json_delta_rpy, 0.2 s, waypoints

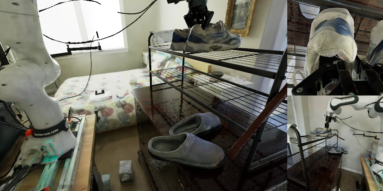R 673 27 392, 20 11 -97, -28 96 5, 21. Camera 279 -564 427, 19 89 -42, 97 -24 -7

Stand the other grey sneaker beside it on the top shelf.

{"arm": {"position": {"x": 1.4, "y": 8.0, "z": -2.6}, "rotation": {"roll": 0.0, "pitch": 1.1, "yaw": 0.0}, "grip": 0.49}}
